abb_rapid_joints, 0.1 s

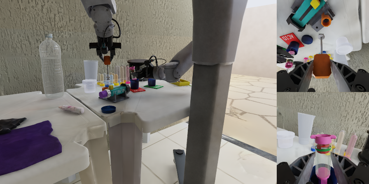R joints -52 -70 -16 -70 44 -30 -57, 469 16 100, 95 30 -10, 31 -94 16, 28. L joints -10 -17 44 -115 92 -19 -10, 427 212 194, 51 -33 -79, 54 84 -1, 32. Camera -316 613 254, 75 -61 -27, -63 -78 -1
T_ROB_R: MoveAbsJ [-51.6,-69.7,-16.1,-70.3,44.3,-30.3,-57.2], vmax, fine, tool0;
T_ROB_R: g_MoveTo 27.9;
T_ROB_L: MoveAbsJ [-10.0,-17.1,43.7,-114.7,92.5,-19.3,-10.1], vmax, fine, tool0;
T_ROB_L: g_MoveTo 31.8;

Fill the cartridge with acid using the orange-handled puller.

T_ROB_R: MoveAbsJ [-47.9,-63.4,-16.3,-82.5,45.1,-23.0,-58.0], vmax, fine, tool0;
T_ROB_R: g_MoveTo 0.0;
T_ROB_L: MoveAbsJ [-9.3,-15.5,45.6,-111.6,96.8,-17.8,-5.7], vmax, fine, tool0;
T_ROB_L: g_MoveTo 0.0;
